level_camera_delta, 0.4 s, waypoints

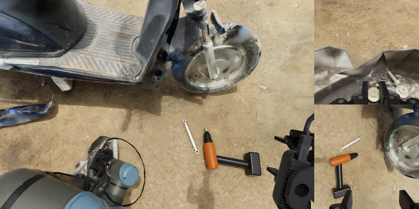R 268 421 66, 1 87 49, 18 -48 86, 69. L -307 944 129, -68 67 30, 41 0 91, 18. Camera 1008, 0 91 41, 100 0 0

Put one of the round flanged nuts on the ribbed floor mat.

R500500500500500500499 L513410540499510502482
